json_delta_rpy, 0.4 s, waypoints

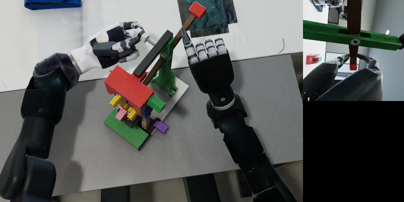R 543 -78 233, 95 30 12, -17 14 98, 16, tips 19 96 171, 20 132 188, 2 93 123, -16 98 125, -34 101 121. L 548 7 226, -21 -74 64, 79 -51 -33, 15, tips 11 94 168, 13 132 179, 20 94 118, 37 92 111, 53 94 119. Camera 182 26 1018, 27 -3 -96, -11 -99 0

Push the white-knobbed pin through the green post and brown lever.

{"right": {"position": {"x": 0.0, "y": -0.2, "z": 0.7}, "rotation": {"roll": -0.2, "pitch": 0.2, "yaw": -0.1}, "grip": 0.00, "thumb": {"thumb_x": 0.1, "thumb_y": -0.2, "thumb_z": 0.1}, "index": {"index_x": -0.1, "index_y": -0.7, "index_z": -0.2}, "ring": {"ring_x": 0.0, "ring_y": 0.0, "ring_z": -0.2}}, "left": {"position": {"x": -1.8, "y": -1.4, "z": -4.2}, "rotation": {"roll": 1.0, "pitch": -0.3, "yaw": 0.1}, "grip": 0.00, "thumb": {"thumb_x": 0.0, "thumb_y": -0.1, "thumb_z": 0.0}, "index": {"index_x": 0.0, "index_y": -0.3, "index_z": -0.1}}}
